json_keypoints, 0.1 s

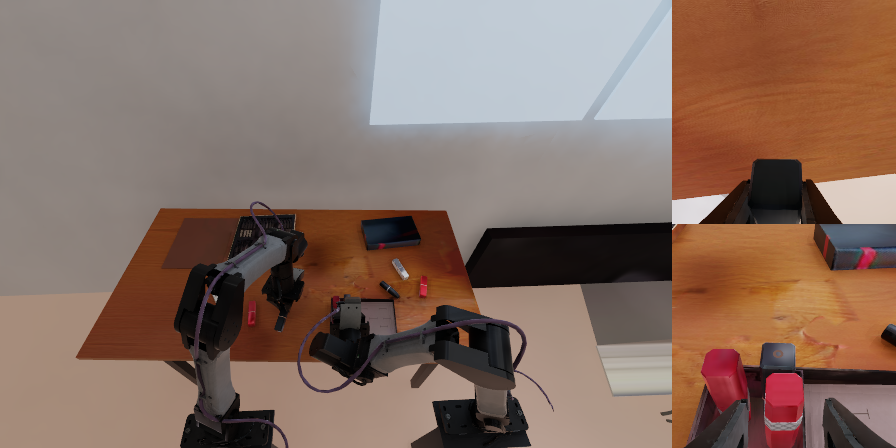R 260 0 90, 93 -6 -37, -5 -100 4, 33. L 279 184 88, -22 6 -97, -28 -96 1, 20. Camera -116 54 884, 66 -3 -75, -5 -100 0
{"right": {"points": [148.4, 7.3, 133.9, 261.1, 26.6, 89.0, 258.6, -25.9, 91.0]}, "left": {"points": [305.2, 177.3, 204.8, 273.2, 165.0, 88.1, 284.1, 203.3, 87.8]}}

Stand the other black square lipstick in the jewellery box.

{"right": {"points": [145.0, -3.4, 178.7, 257.5, 14.6, 132.8, 253.8, -38.1, 133.5]}, "left": {"points": [277.9, 173.9, 247.5, 275.7, 164.7, 127.4, 280.5, 184.2, 127.5]}}
